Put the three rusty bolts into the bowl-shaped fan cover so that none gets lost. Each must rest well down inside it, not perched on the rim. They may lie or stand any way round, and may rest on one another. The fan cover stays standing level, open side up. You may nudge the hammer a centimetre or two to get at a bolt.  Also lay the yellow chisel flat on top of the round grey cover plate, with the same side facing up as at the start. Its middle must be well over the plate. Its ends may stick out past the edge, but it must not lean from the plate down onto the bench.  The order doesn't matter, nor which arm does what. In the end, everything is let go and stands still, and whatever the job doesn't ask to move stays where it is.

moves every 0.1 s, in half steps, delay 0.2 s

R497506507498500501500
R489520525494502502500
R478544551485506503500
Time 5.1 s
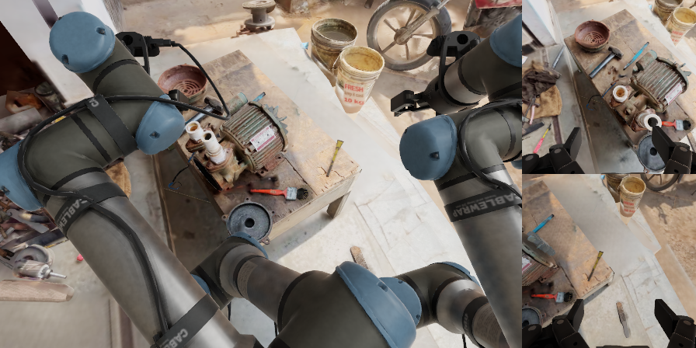C558 R589631369503589546600498495087 L446631373501588547600499500088

R466570576477508506500
R458598595471510508500
R456626606467514512500
R454652610463518510500
R457674608459520512500
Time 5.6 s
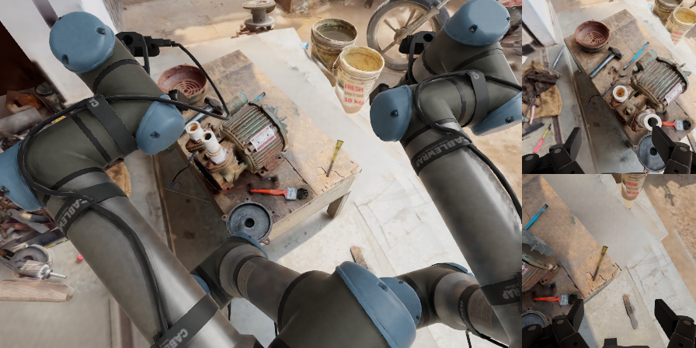C558 R583645384502595531600502490087 L446631373501588547600499500088

R459694597458520511500
R466706582458520511500
R470710564459520508500
R475704548463520507500
R482688530467520506500
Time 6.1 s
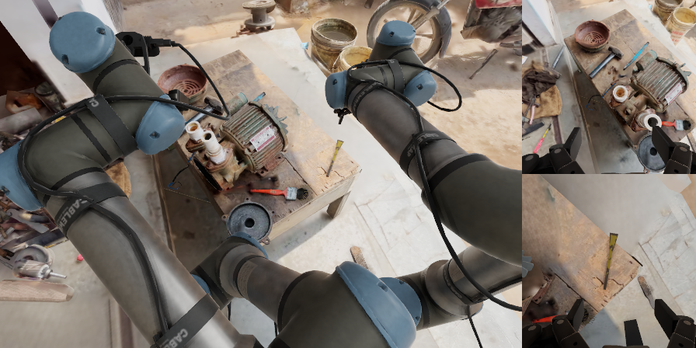C558 R574688406496600499596504474087 L446631373501588547600499500088

R486662515472518506500
R492624506478514504500
R494576502487508502500
R498532501
R500508503
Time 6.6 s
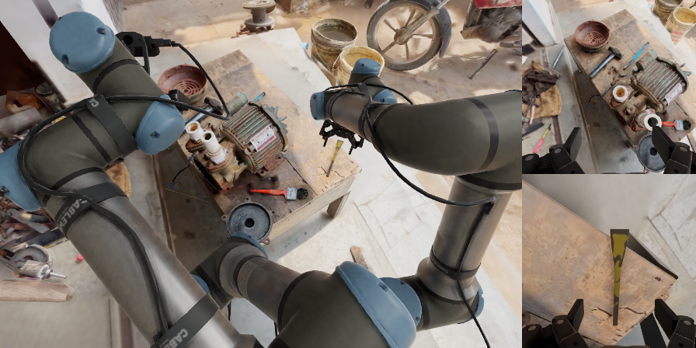C558 R570725411490597477592500461087 L446631373501588547600499500088

hold
hold
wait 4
R500504500500500500460
R499506498500500500460
R499510496500500500460
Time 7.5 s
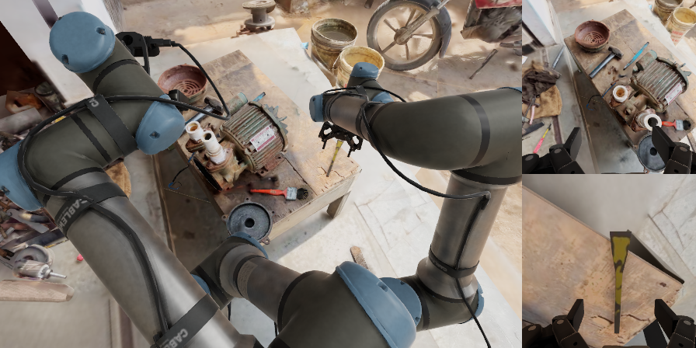C558 R570728411490597476592500460086 L446631373501588547600499500088

R499510496500500500460
R499510496500500500473
R499508496500502500485
R499508496
R499506496
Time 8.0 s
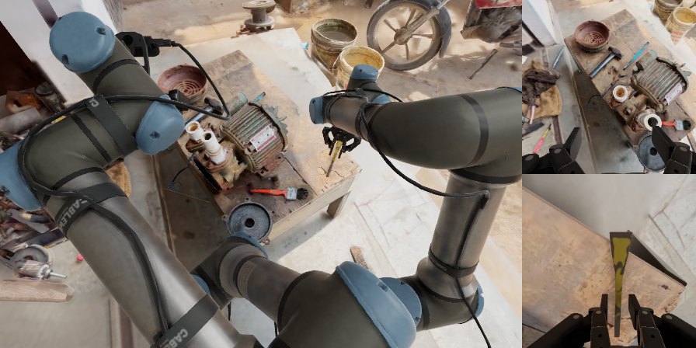C558 R570729411489597477592500460028 L446631373501588547600499500088

R500506497
R499506496
R499506498
R498506497
R498506497
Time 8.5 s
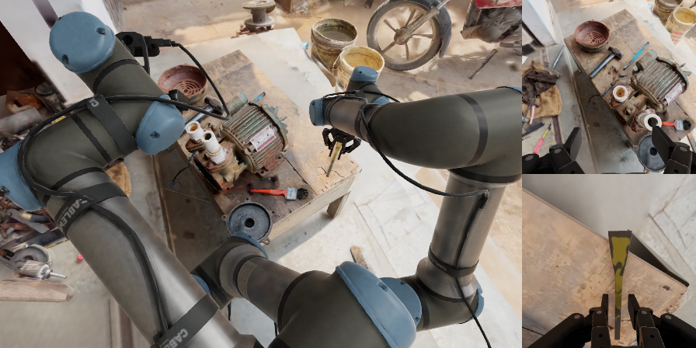C558 R570731410489597477591500459028 L446631373501588547600499500088

R499506496
R499508496
R499506496
R499504498500500500472
R499500498500500500472
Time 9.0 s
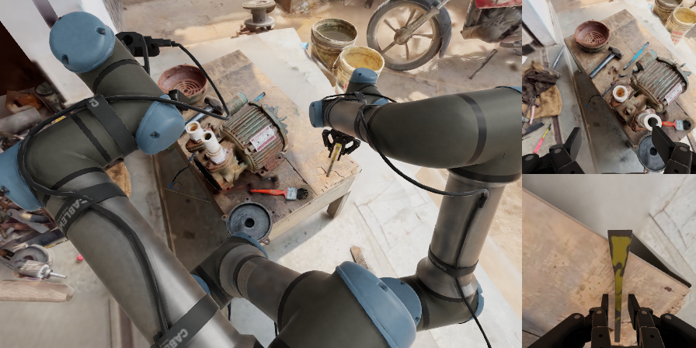C558 R570732410489597477591500459028 L446631373501588547600499500088

R499500498500500500475
R499500498499500498490
R499500498499500498490
R499500498499500498490
R504472505
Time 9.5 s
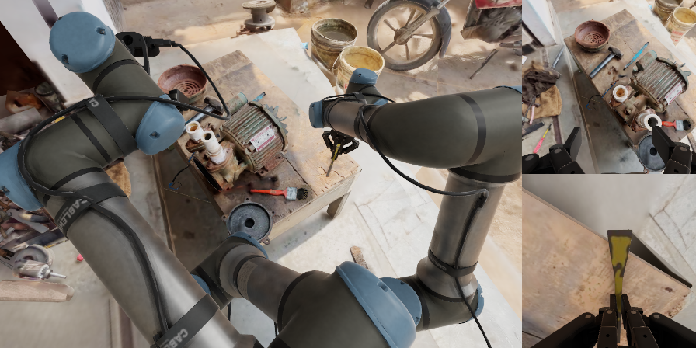C558 R570732410489597477591500459009 L446631373501588547600499500088

R507444513
R485426486
R459430453501498502490
R440434427
R440434427503496500490
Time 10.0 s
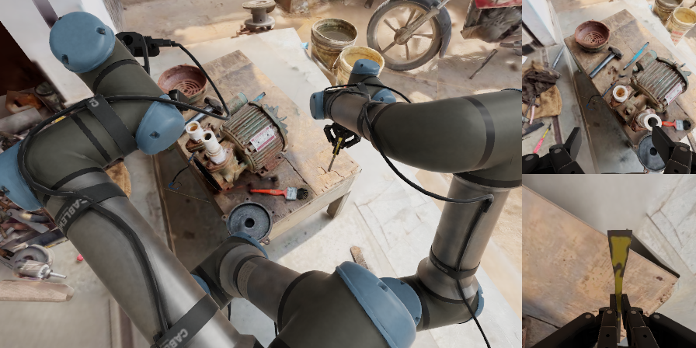C558 R568723409490597476591499459009 L446631373501588547600499500088

R440434427
R440434427
R441436429501498502490
R440436427
R440436427503498500490
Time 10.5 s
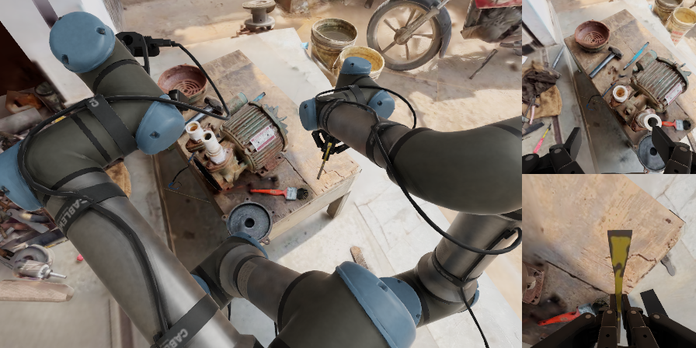C558 R555708393490597477592500460009 L446631373501588547600499500088

R440436427
R442436426503498500490
R442436426
R463458453
R485482479
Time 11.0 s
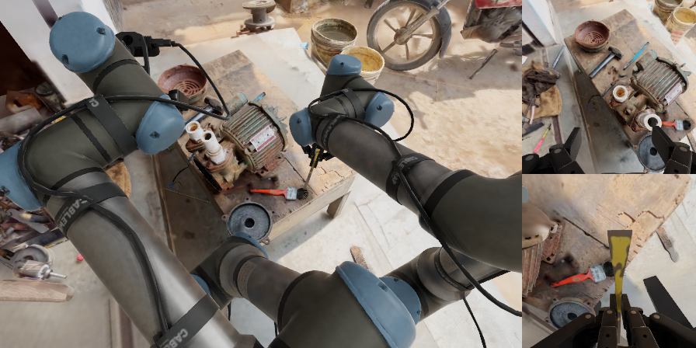C558 R541694376490597479592501462009 L446631373501588547600499500088

hold
hold
R486510498
R446538490500496500490
R392576474500494500490
R350608450497490500490
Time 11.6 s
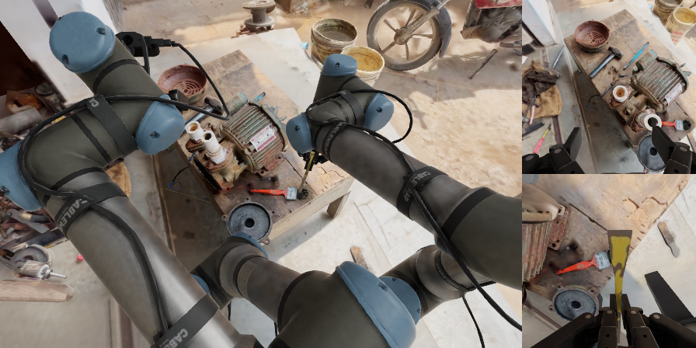C558 R536691372490597479592502462009 L446631373501588547600499500088

R335624422497490500490
R341626400496490498490
R363616389496492498490
R397592399496492498490
R438558429
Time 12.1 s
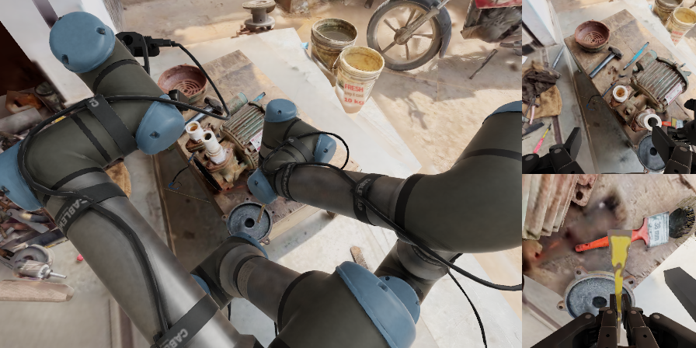C558 R503716357492597477595501469009 L446631373501588547600499500088

R475526466
R494506492
hold
hold
hold
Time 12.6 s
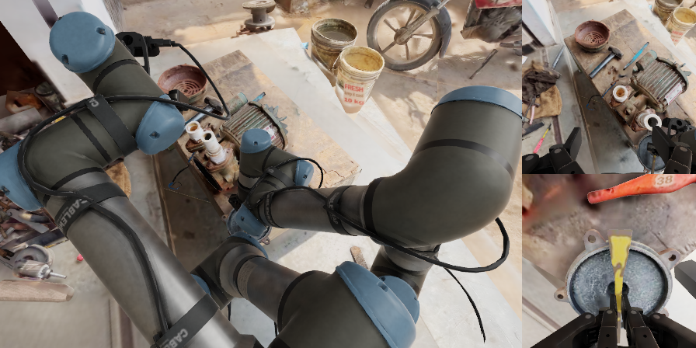C558 R492726346493597475596500471009 L446631373501588547600499500088

R500500500500500500524
R500500500500500500524
R500498500500500500524
R500498500500500500514
R503472508
R503444515
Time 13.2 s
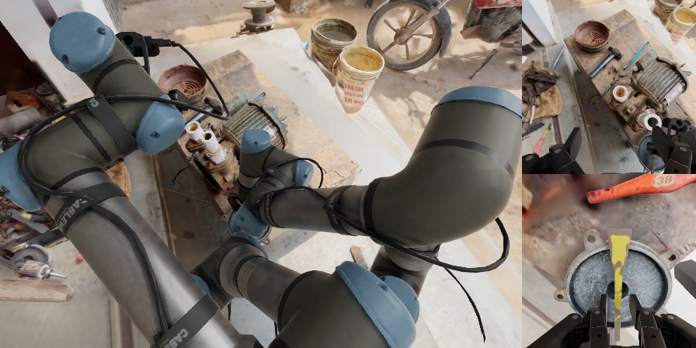C558 R492726346493597475596500471032 L446631373501588547600499500088

R541424519
R579426517
R607428514
R607430514
R607430514
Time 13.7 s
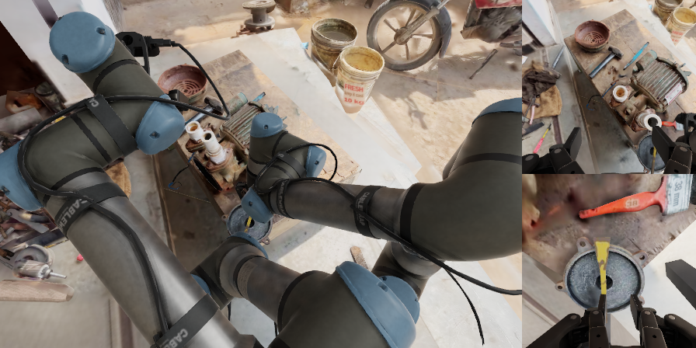C558 R501713349493597475596500471034 L446631373501588547600499500088

R607428514
R605426515
R605428515
R567454511
R528480504
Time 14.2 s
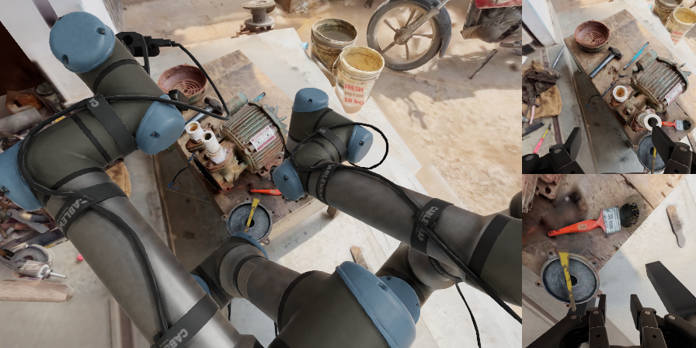C558 R526697352493597475596500471034 L446631373501588547600499500088

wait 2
L496502505
L489508518496502501500
L475518538491506501500
L465530560487510502500
L457544581482512503500
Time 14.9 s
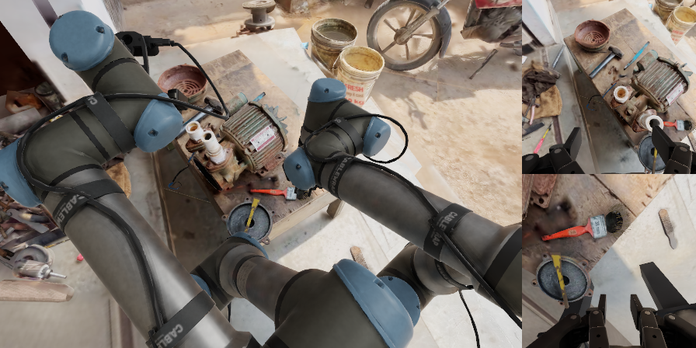C558 R531693353493597475596500471034 L445632375501589546600499499088

L454562600479514505500
L457584618477516506500
L463606633476518508500
L476628644474520509500
L488650647473520510500
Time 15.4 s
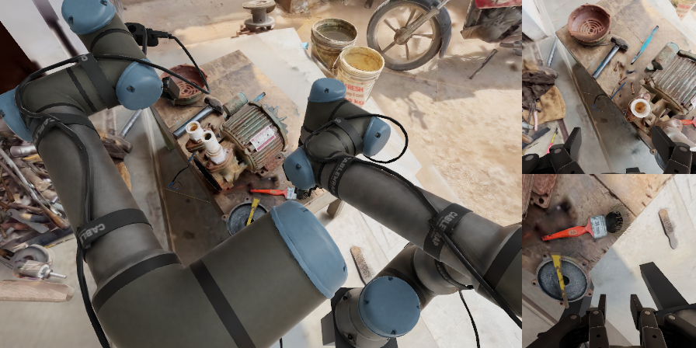C558 R531693353493597475596500471034 L435646396502595532599501488088

L506670644474522512500
L521686638475522513500
L536692625478522514500
L546694608478522514500
L551684587481520514500
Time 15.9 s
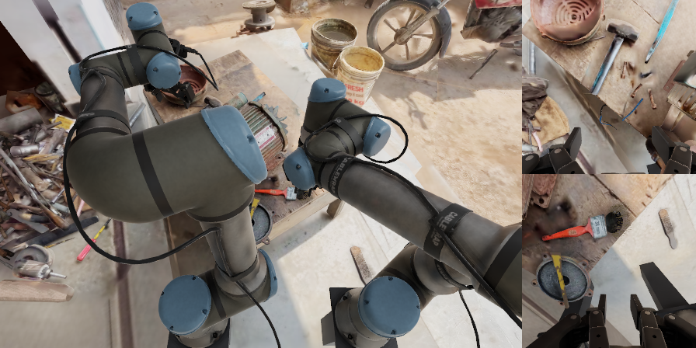C558 R531693353493597475596500471034 L435683428497599511595506471088

L552670568482518513500
L546644550487514509500
L537610535490510507500
L524568520495506506500
L511530509
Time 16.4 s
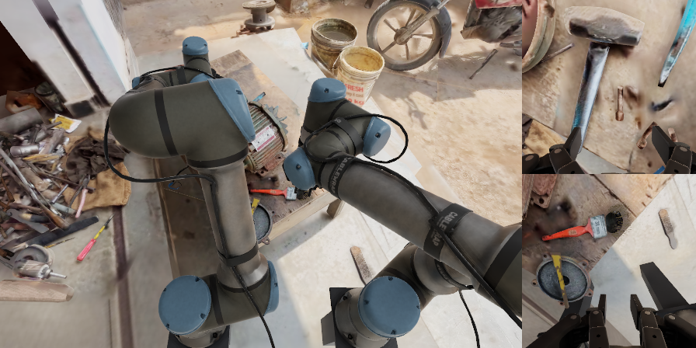C558 R531693353493597475596500471034 L446721445489599498590509456088

L502506503
hold
hold
hold
L500502500500500500460
L500504497500500500460
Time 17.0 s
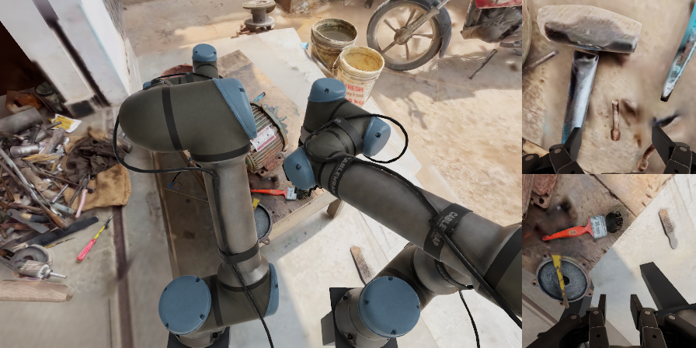C558 R531693353493597475596500471034 L448728447486599497588511455088

L500504497500498500460
L502506496500498500460
L500506497500498500474
L500510497500500500482
L499510498499500498495
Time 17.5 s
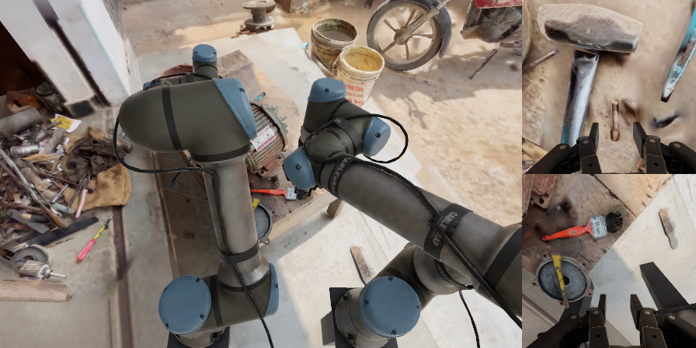C558 R531693353493597475596500471034 L448728447486599497589511455041

L499512498
L499510498
L499508498
L499508498
L499508498
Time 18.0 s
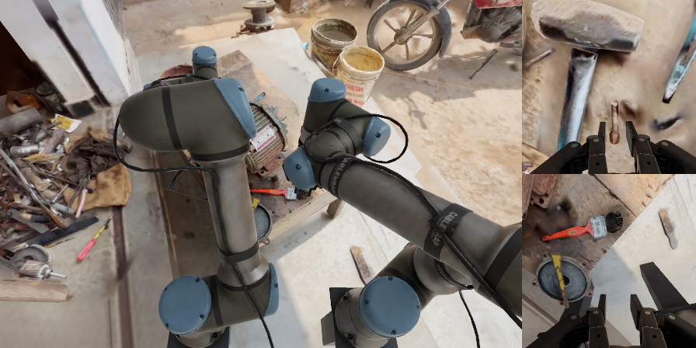C558 R531693353493597475596500471034 L448730447487599496589510455029

L499510498
L499510498
L499510498
L499508498
L499508498
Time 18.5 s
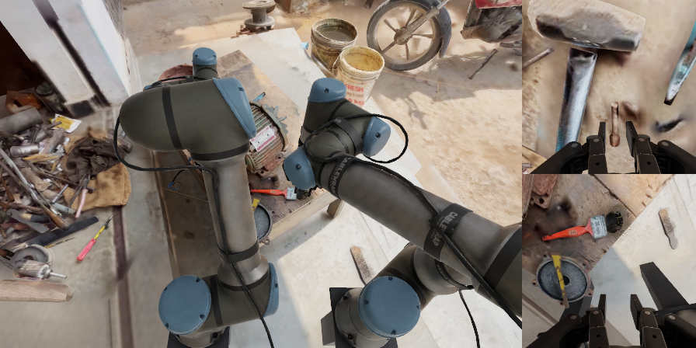C558 R531693353493597475596500471034 L448731447487599497589510455029

L498508497
L498508497
L499504498500500500471
L500502500500500500471
L499502498500500500473
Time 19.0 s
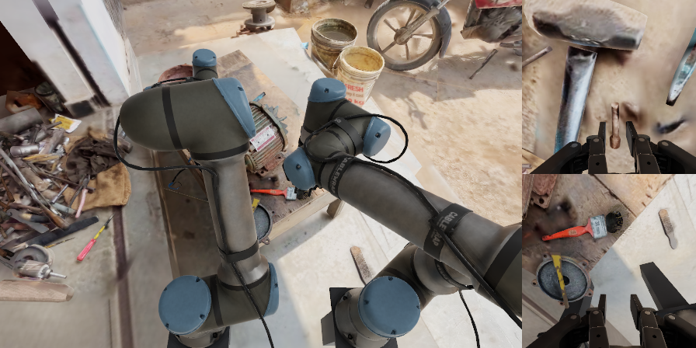C558 R531693353493597475596500471034 L448732447487599497589510455029

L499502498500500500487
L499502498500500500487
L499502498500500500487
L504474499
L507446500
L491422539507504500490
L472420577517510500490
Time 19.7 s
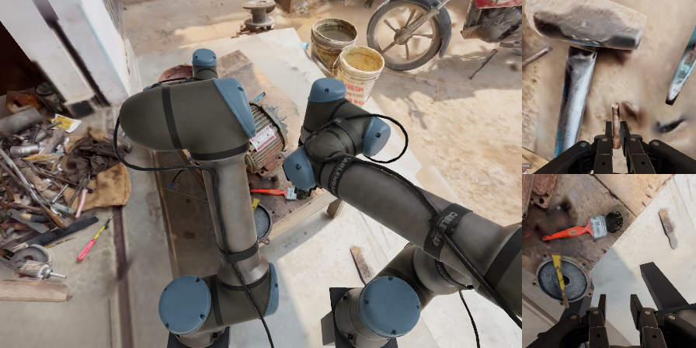C558 R531693353493597475596500471034 L448730446487599496589510455014

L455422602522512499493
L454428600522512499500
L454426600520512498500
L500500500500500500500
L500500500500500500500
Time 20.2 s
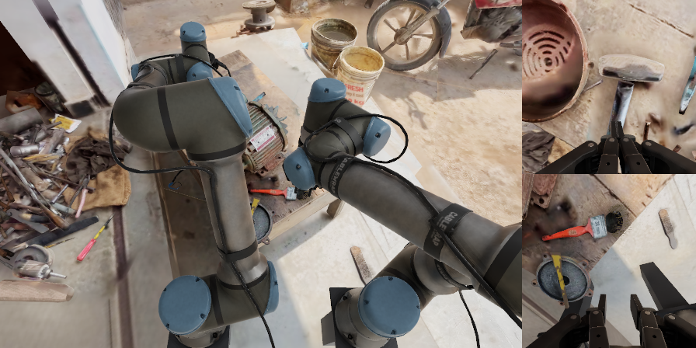C558 R531693353493597475596500471034 L441712464488599511586516451000

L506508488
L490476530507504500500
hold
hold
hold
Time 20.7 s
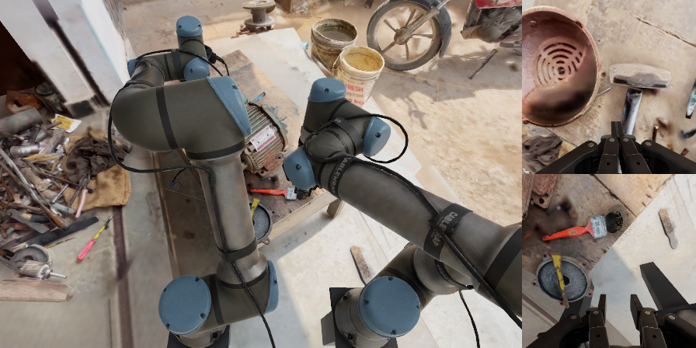C558 R531693353493597475596500471034 L440710467488598513585517450000

hold
L507524473495500496500
L529570410485500486500
L549606353476500478500
L548592362479500478500
L526546427489500488500
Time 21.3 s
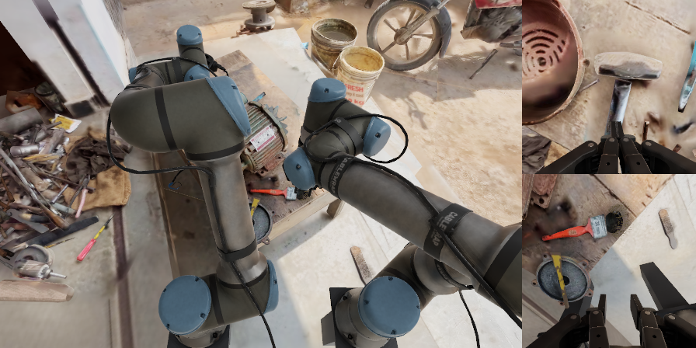C558 R531693353493597475596500471034 L443718457493600507586510449000

L504508482
L498496501
L498496501
L498496501
L498496501
L498496501
L498496501
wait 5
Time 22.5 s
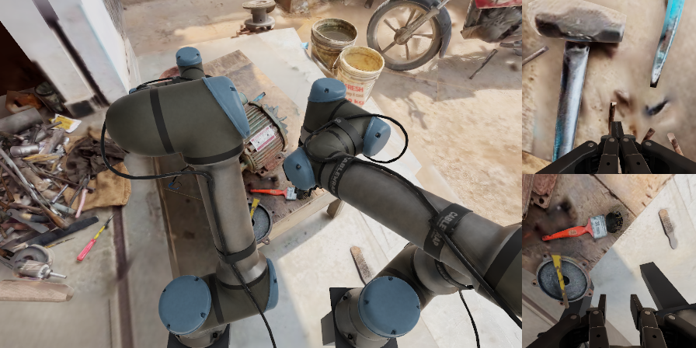C558 R531693353493597475596500471034 L448727443500600500586500449000

L498504501498502501530
L498506501497502502530
L500512503495504504529
L501514502495504504516
L501514502
L502514499
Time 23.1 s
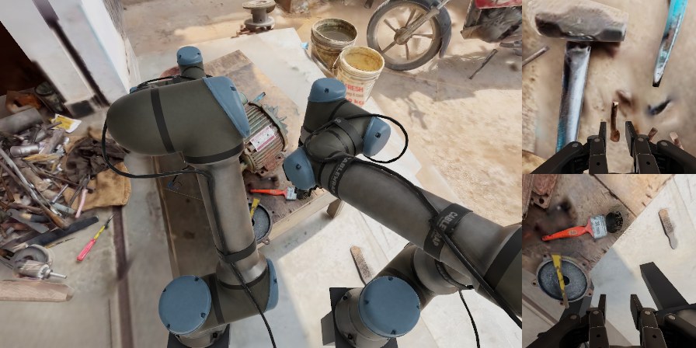C558 R531693353493597475596500471034 L447727444499600498585500448029

L503514498
L503514498
L503514498
L503512498
L503512498
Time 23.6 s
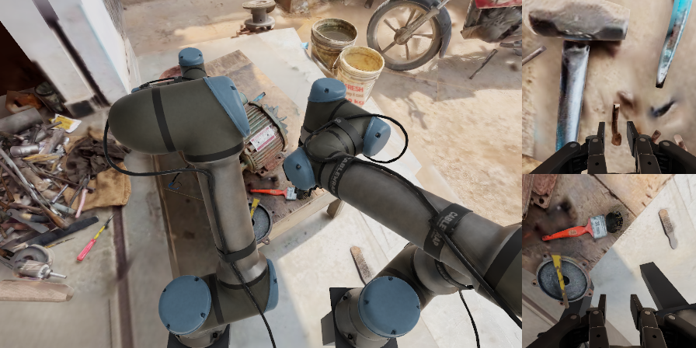C558 R531693353493597475596500471034 L447729444498600497585500447031

L503512498
L503512498
L503512498
L503512498
L503512498
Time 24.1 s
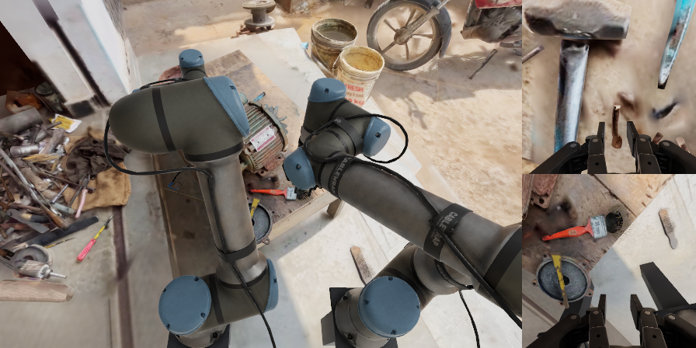C558 R531693353493597475596500471034 L447730444498600497585500447031

L503512498
L503512498
L503512498
L503510498499500498470
L503506498499500498470
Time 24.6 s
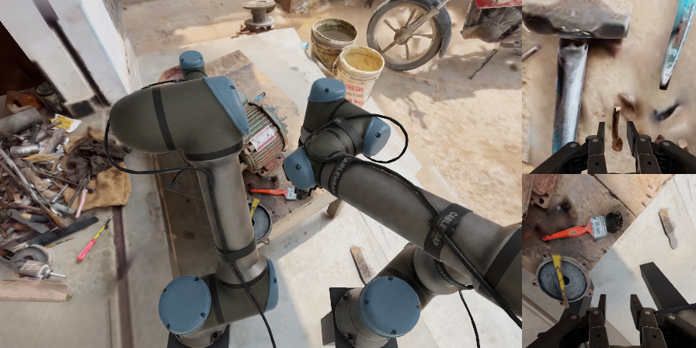C558 R531693353493597475596500471034 L447732444498600497585500447031

L503506498499500498471
L500504497500500500486
L500504497500500500486
L500504497500500500486
L500504497
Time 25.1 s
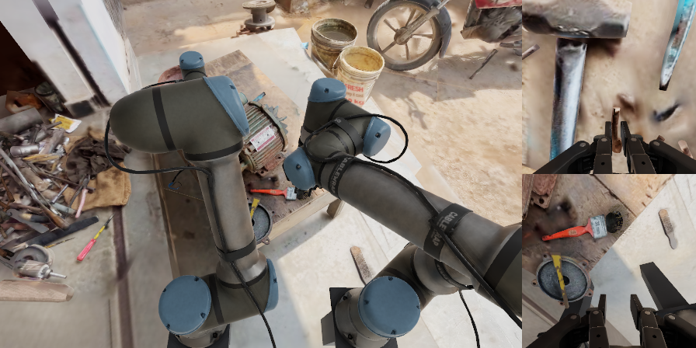C558 R531693353493597475596500471034 L447732444498600497585500447015

L500504497
L502504499
L502504499
L502476499
L502448499
L491430531506500501490
L480434564511500502490
L471438586517500503490
